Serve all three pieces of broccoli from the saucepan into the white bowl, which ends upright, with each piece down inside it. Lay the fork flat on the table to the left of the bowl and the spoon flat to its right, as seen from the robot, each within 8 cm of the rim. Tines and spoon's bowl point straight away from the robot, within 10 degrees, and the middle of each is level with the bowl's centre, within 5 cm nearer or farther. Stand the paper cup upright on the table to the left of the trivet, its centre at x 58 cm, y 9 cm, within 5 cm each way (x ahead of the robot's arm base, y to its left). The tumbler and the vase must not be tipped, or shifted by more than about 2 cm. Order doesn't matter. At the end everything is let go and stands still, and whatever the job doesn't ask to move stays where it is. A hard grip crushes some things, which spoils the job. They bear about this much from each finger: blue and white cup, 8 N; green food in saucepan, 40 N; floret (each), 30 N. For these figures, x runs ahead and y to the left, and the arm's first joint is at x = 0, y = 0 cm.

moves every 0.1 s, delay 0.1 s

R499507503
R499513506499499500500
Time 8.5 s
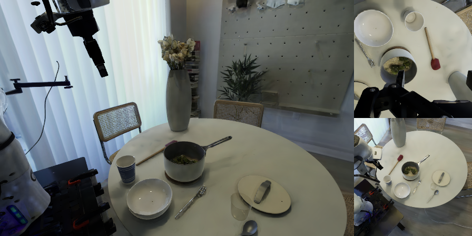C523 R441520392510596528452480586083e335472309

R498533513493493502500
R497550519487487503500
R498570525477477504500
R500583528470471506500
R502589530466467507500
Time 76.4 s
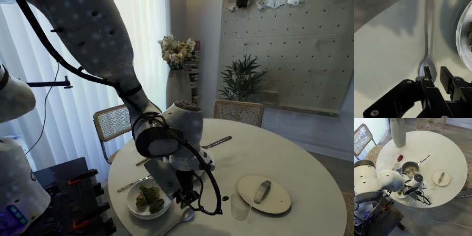C523 R503622354495600502441495581017e434468331

R486492499500498503500
R486492499500498503500
R487492499500499503500
R489492498
R492494498
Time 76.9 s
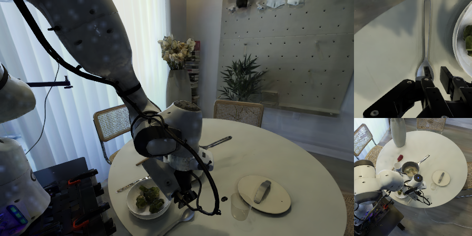C523 R500620354492600503441493580017e432467332

R496496499
R498499500
hold
R501502501
R502502500
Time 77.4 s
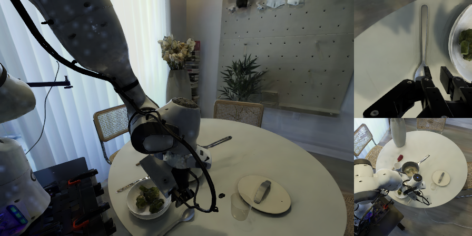C523 R499619354492600502441493580017e431466332

R502501500
R502501500
R502501501
R502501501
R502501501
R502501501
R502501501
R502501501
R502501501
R502501501
R502501501
R502502501
R501502501
R501502501
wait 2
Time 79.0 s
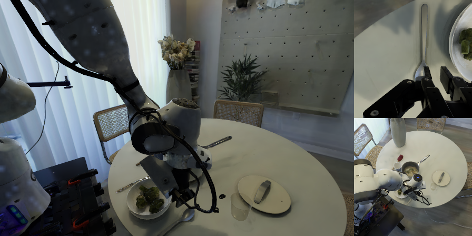C523 R499619354492600502441493580017e431466332

done
